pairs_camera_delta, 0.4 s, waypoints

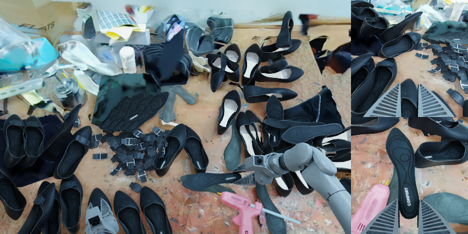R 243 238 1252, -51 35 78, 6 -90 44, 37. L -281 315 1137, -32 -30 90, 91 -35 21, 30. Camera 1277, 1 -49 -87

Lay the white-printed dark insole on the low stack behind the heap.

R: position x=-61 y=-75 z=-32 rotation rx=+0.5 ry=+4.6 rz=+13.2 grip=-6 | L: position x=+0 y=+0 z=+0 rotation rx=+0.0 ry=+0.1 rz=+0.0 grip=+1
